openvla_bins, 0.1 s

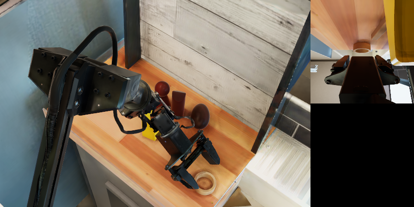R 82 121 691, 59 78 21, 65 -62 44, 56. Camera 672, 0 -58 -81

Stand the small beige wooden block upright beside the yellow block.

128 128 128 128 128 128 254
